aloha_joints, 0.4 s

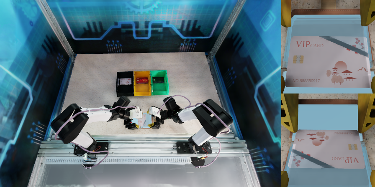R joints 33 91 20 22 -47 -39, 175 -44 27, -2 86 -51, 100 3 0, 80. L joints -43 87 31 -1 30 37, 172 29 26, 0 -68 -73, -100 0 -1, 84. Camera -166 0 942, 50 1 -86, 0 -100 -1
[-0.755, 1.522, 0.544, -0.017, 0.521, 0.653, 0.91, 0.584, 1.588, 0.357, 0.388, -0.816, -0.687, 0.86]

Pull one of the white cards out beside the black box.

[-0.726, 1.488, 0.527, -0.057, 0.526, 0.680, 0.88, 0.585, 1.611, 0.341, 0.312, -0.761, -0.680, 0.87]
